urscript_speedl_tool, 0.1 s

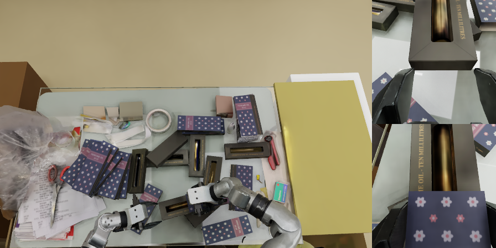R 27 1034 149, -62 77 -16, -22 2 98, 61. L -87 1040 117, 85 49 21, 23 2 -97, 52. Camera 1117, 1 92 38, 100 -1 0

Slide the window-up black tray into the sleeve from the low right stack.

speedl(in_tool([-0.004, 0.001, 0.003, 0.00, -0.07, 0.02]), a=5) # right
rq_move(81) # right
speedl(in_tool([0.021, -0.004, 0.041, 0.01, -0.04, 0.00]), a=5) # left
rq_move(93) # left
